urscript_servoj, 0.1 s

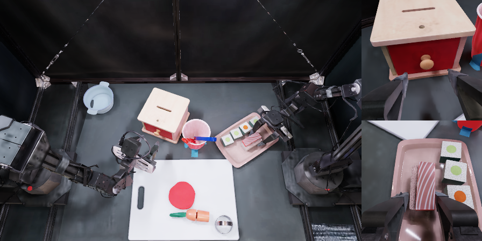R joints -79 7 56 50 58 -151, 145 -294 27, -38 59 -71, 84 55 1, 34. L joints -14 18 45 92 66 -150, 115 101 84, 83 -44 -34, -47 -88 0, 50. Camera -230 -25 937, 45 2 -89, 0 -100 -2
servoj([-1.3789, 0.1305, 0.9693, 0.8660, 1.0124, -2.6330]) # right
rq_move(109) # right
servoj([-0.2361, 0.3068, 0.7810, 1.6136, 1.1433, -2.6197]) # left
rq_move(43) # left

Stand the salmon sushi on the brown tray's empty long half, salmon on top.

servoj([-1.3795, 0.1358, 0.9782, 0.8686, 1.0160, -2.6321]) # right
rq_move(255) # right
servoj([-0.2367, 0.3095, 0.7807, 1.6077, 1.1424, -2.6116]) # left
rq_move(41) # left
